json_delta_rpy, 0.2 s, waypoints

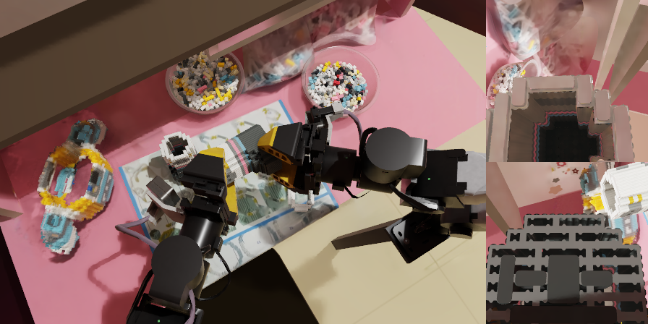R 250 -36 195, 67 71 -21, -28 -2 -96, 62. L 262 41 195, 68 -71 -20, 27 -2 96, 93. Camera 123 84 728, 25 -14 -96, -50 -87 0

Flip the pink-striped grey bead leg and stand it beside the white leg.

{"right": {"position": {"x": -0.2, "y": 0.9, "z": 5.2}, "rotation": {"roll": 0.5, "pitch": -0.2, "yaw": 0.2}, "grip": 0.48}, "left": {"position": {"x": 5.4, "y": -5.4, "z": 0.1}, "rotation": {"roll": -0.8, "pitch": -0.6, "yaw": 0.5}, "grip": 1.00}}
